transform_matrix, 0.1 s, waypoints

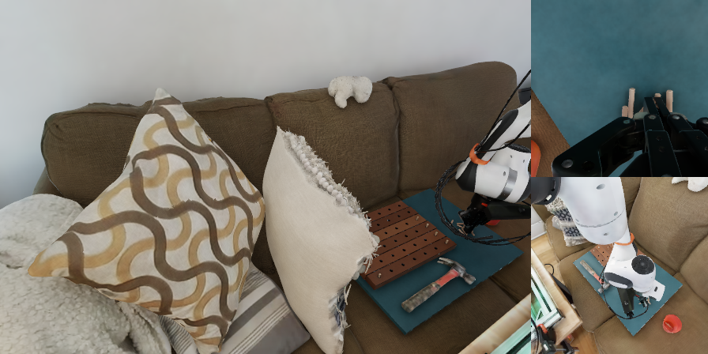R 411 -302 64, 1 -1 -100, 35 94 -1, 4. Camera 1 733 880, 70 -37 -60, -43 -90 5
matrix: -0.937 0.349 0.010 0.411 0.349 0.937 -0.010 -0.302 -0.013 -0.006 -1.000 0.064; gripper: 0.004

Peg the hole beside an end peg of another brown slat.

matrix: -0.937 0.350 0.005 0.397 0.350 0.937 -0.001 -0.296 -0.005 0.000 -1.000 0.083; gripper: 0.000
